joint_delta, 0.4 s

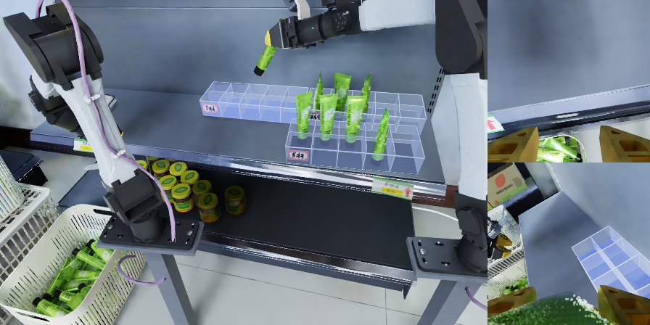R joints 33 115 96 -4 -34 8, 429 84 700, 33 88 -33, 83 -44 -35, 38. L joints 52 101 54 -25 36 63, 288 526 495, 62 -15 -77, -27 -96 -2, 38. Camera -416 1 1016, 75 17 -64, 16 -98 -8

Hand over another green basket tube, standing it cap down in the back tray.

R460418443448540476462 L562546520603456460499
